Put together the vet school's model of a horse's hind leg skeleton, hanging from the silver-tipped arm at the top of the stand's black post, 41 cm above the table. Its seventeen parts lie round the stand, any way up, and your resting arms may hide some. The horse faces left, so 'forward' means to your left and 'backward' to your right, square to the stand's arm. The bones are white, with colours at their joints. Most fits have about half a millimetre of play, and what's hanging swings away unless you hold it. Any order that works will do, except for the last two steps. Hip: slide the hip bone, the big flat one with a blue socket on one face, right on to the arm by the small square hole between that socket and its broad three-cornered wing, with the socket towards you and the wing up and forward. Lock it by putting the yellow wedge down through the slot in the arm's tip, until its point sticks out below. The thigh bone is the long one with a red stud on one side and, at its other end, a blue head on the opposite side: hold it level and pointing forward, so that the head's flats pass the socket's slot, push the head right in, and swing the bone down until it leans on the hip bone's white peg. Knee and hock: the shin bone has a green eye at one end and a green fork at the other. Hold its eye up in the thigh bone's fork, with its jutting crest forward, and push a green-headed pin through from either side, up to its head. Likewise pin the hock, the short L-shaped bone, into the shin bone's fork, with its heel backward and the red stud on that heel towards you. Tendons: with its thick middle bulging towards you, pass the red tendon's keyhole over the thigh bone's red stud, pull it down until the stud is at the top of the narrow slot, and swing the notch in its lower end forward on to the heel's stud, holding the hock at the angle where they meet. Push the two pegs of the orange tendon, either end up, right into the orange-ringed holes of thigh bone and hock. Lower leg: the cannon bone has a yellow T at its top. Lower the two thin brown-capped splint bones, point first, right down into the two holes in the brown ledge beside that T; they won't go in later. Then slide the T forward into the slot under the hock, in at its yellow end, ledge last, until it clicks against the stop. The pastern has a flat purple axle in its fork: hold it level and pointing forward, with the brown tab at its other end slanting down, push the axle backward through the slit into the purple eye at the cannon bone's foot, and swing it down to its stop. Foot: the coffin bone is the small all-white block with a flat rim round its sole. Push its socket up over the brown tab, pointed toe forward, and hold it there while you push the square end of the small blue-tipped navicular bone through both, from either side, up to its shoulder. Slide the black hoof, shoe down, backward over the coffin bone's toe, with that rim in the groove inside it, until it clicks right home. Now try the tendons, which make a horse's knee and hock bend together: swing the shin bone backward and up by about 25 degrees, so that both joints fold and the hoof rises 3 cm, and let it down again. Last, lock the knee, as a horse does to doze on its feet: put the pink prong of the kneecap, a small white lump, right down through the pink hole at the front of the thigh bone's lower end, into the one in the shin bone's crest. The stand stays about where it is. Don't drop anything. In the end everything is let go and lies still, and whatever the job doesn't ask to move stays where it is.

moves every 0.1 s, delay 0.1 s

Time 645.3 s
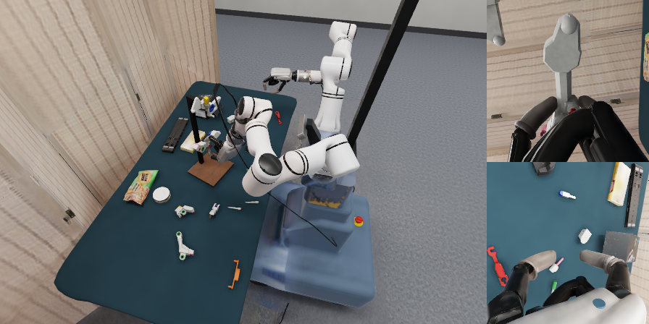C550 R531704542446582482416448512029e611633548 L465678427406506533501599485022e510625349

L515482550509505501490
L514484542508504500490
L502491527504503500490
L492497516
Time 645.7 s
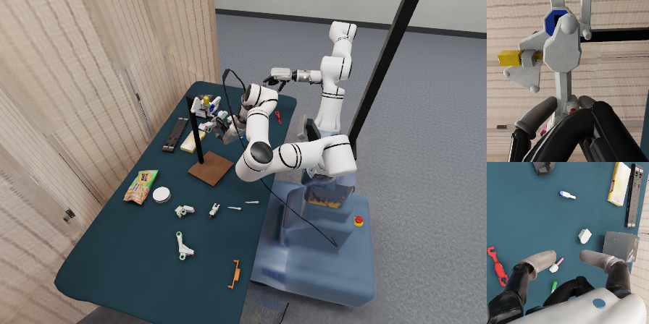C550 R531704542446582482416448512029e611633548 L470672445408501539500600496022e506625358

L488500508
L490500508
L493500506
L495500505
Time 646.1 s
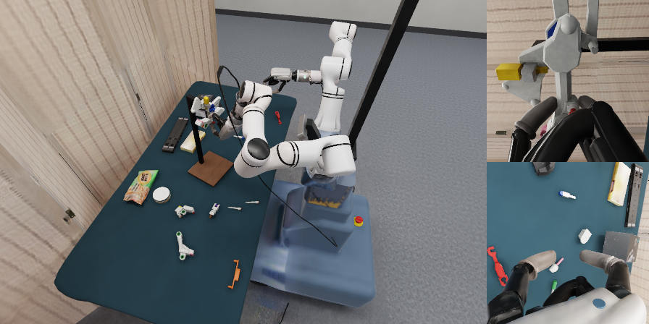C550 R531704542446582482416448512029e611633548 L467672448408501540499600497022e505626361

L498500503
L499499502
hold
hold
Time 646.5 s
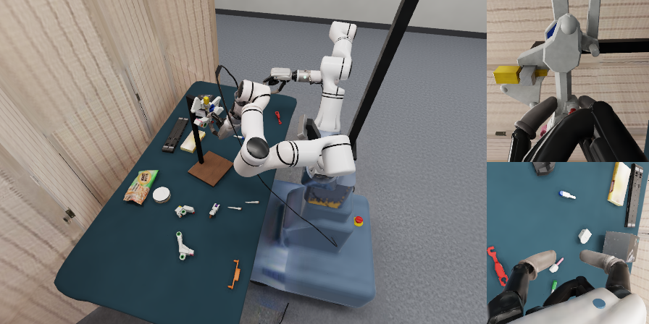C550 R531704542446582482416448512029e611633548 L466672449408501540499600497022e504626363

L498500502499499501490
L496499504497499502490
L496499504497500502490
L496500503
L497501502
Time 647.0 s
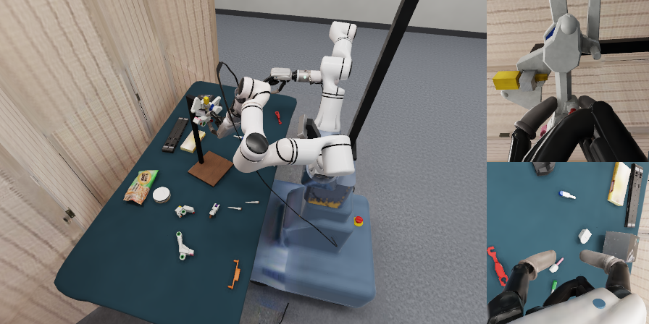C550 R531704542446582482416448512029e611633548 L464671450408500539498600494022e504625365

L497500502
L497500503
L496500502
L497500501
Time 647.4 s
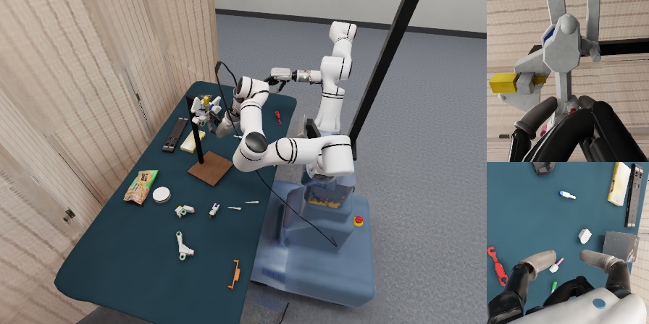C550 R531704542446582482416448512029e611633548 L463671451408500539498600494022e504625366

hold
hold
hold
L498500501
L496500502
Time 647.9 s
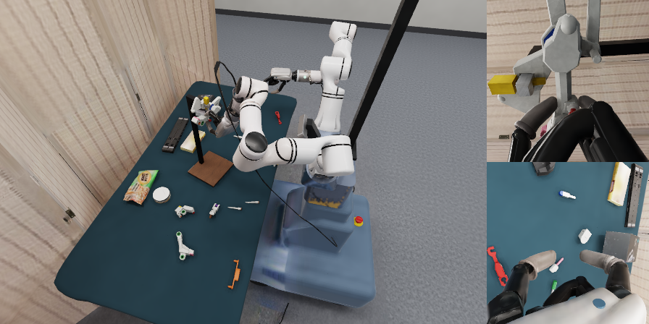C550 R531704542446582482416448512029e611633548 L463671451408500539498600494022e504625366

L495500503
L495500503
L497500501
hold
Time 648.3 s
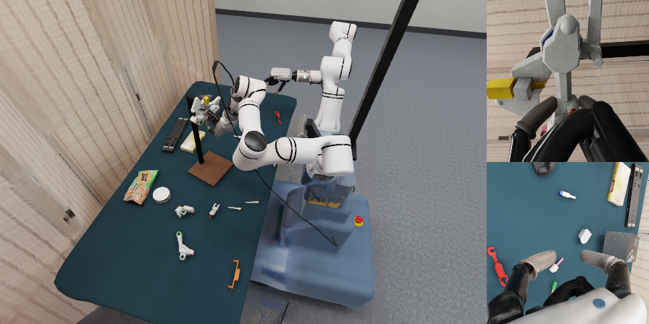C550 R531704542446582482416448512029e611633548 L462671452408500539498600494022e503626367

hold
hold
L500503500506499496490
L501507500512498492490
L502509501515499490490
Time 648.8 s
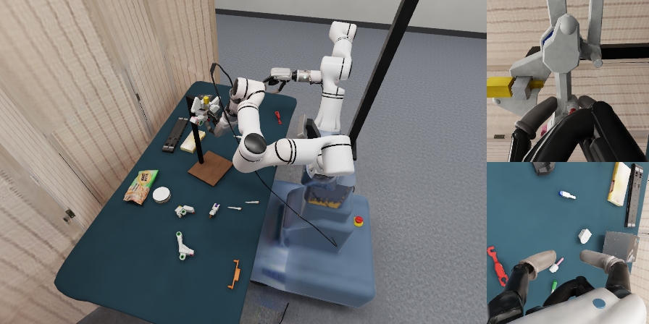C550 R531704542446582482416448512029e611633548 L462672453408501539501600499022e503628365

L501509501516500490490
L502509502516499490490
L502509502516499489490
L502508503516500489490
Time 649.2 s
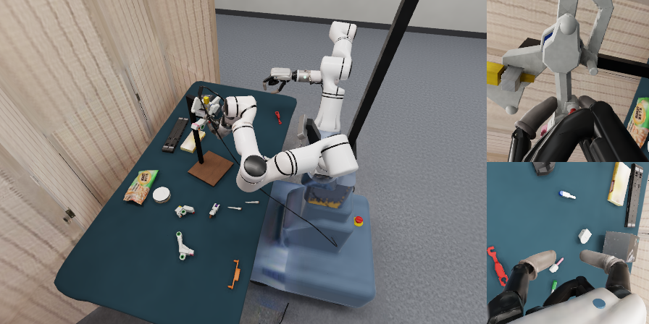C550 R531704542446582482416448512029e611633548 L462676453408505539514597520022e505638356

L503508503516500489490
L503508503516499489490
L504508504516499489490
L504507504514500490490
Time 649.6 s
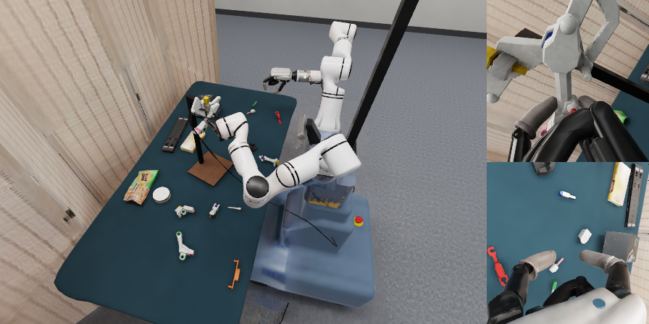C550 R531704542446582482416448512029e611633548 L463679455409510541527587540022e507650351

L503506504512500491490
L503505503510500492490
L504504504511500492490
L504504504512500492490
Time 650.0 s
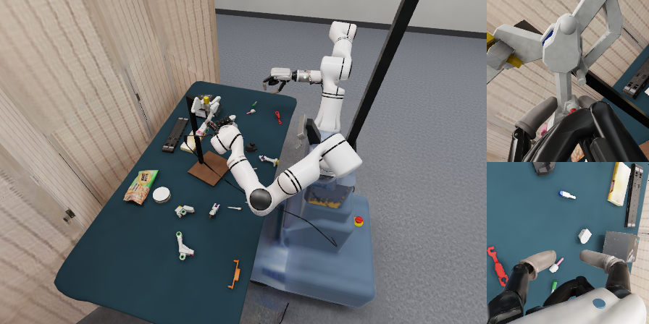C550 R531704542446582482416448512029e611633548 L464681456411513543536576554022e511660349

L504504504510500492490
L503502502506499495490
hold
hold
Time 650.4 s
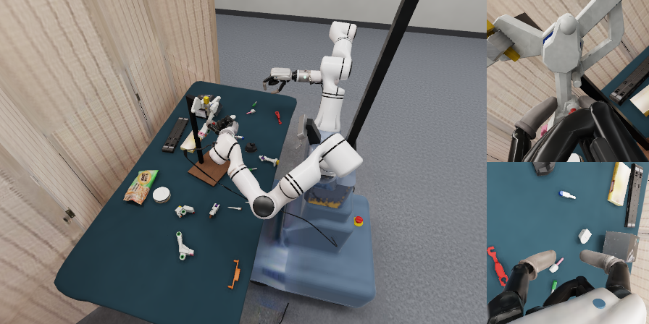C550 R531704542446582482416448512029e611633548 L465682457411515544542567562022e513667349

hold
hold
L500500500500501500519
L500500500500501500519
L501500501500500500515
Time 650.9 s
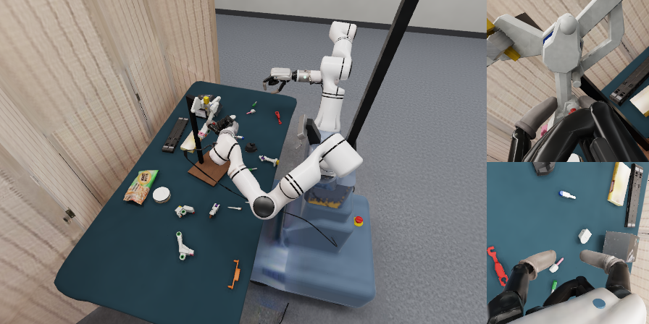C550 R531704542446582482416448512029e611633548 L465683457411515544542567562025e514667349

L501499501
hold
hold
hold
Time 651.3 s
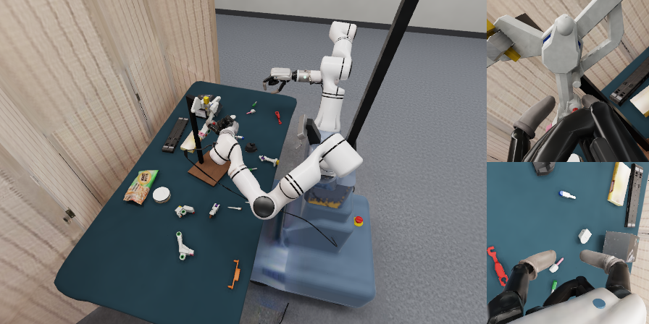C550 R531704542446582482416448512029e611633548 L465682457411514544542567562029e514667349

L505499497
L510498495
L513497494
L511498494
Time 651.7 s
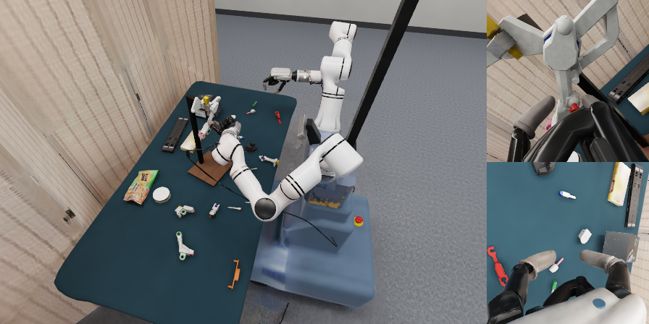C550 R531704542446582482416448512029e611633548 L468682456412515544542566562029e515667347

L509498494
L507499495
L506498496
L505498497
